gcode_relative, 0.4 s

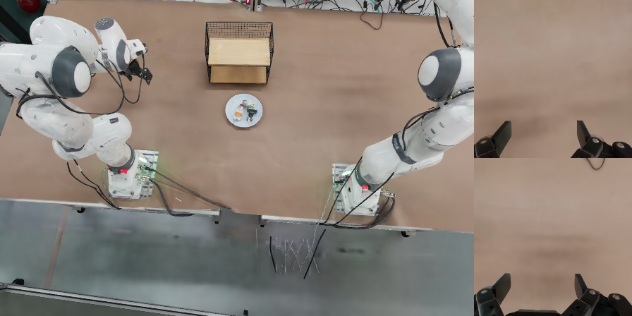R 574 -510 410, -5 -4 -100, 6 -100 4, 83. L 381 515 117, 0 -2 -100, -15 -99 1, 83. Camera -315 13 1209, 30 2 -95, 6 -100 0

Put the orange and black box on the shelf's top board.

T2 G91 G1 X9.5 Y57.5 Z2.9 A0.0 B0.0 C0.0 S83.4
